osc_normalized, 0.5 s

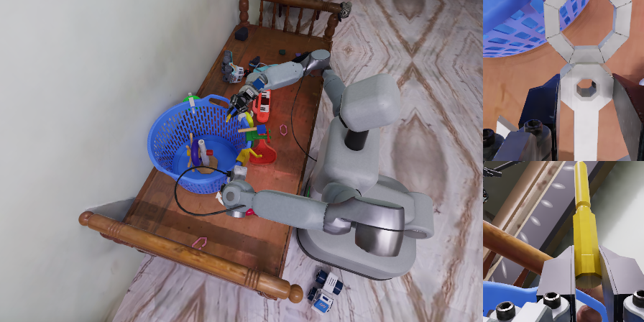R 501 9 401, 12 97 19, 80 -21 56, 13. L 411 257 261, 26 -42 -87, -96 -22 -19, 27. Camera 241 638 1180, 16 -49 -86, -95 -31 0

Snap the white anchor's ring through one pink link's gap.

[0.000, 0.000, 0.000, 0.000, 0.000, 0.000, 1.00, 0.092, -0.275, 0.350, -0.147, -0.186, -0.267, 1.00]
